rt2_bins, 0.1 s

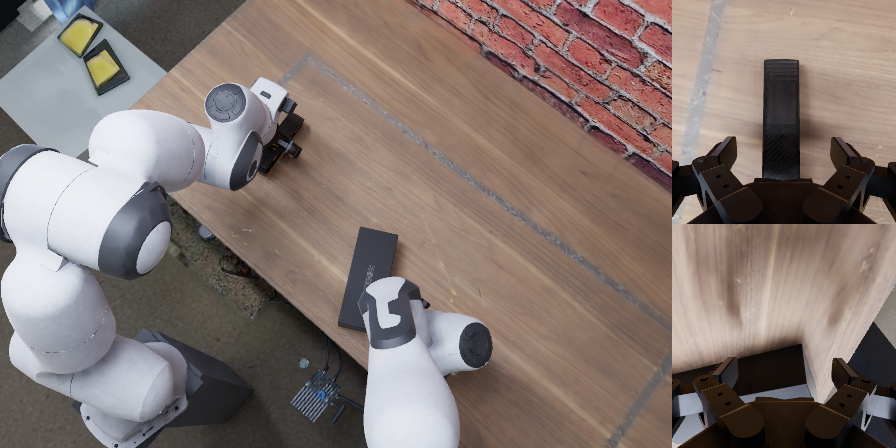R 380 -48 48, -7 40 -92, -99 -15 0, 85. L 529 386 73, 27 3 -96, 15 -99 1, 85. Camera 184 -79 1325, 22 19 -96, 65 -76 0

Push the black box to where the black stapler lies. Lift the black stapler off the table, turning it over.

0 128 128 125 128 128 128 0 129 128 126 128 128 128 0
